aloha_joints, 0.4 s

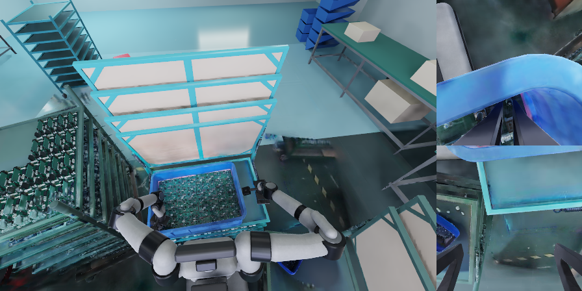R joints -74 91 -82 -130 0 29 -61, 314 -298 212, 3 -2 -100, 100 0 3, 89. L joints -71 46 -106 -80 -61 -65 -32, 218 325 44, -43 28 -86, 30 94 16, 9. Camera -76 -41 1218, 61 -3 -79, -8 -100 -2
[-1.245, 0.800, -1.857, -1.397, -1.071, -1.127, -0.556, 0.10, -1.285, 1.587, -1.434, -2.264, 0.004, 0.508, -1.070, 0.99]

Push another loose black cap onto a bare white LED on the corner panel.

[-1.217, 0.767, -1.748, -1.282, -1.131, -1.167, -0.432, 0.12, -1.285, 1.587, -1.434, -2.264, 0.004, 0.508, -1.070, 0.99]
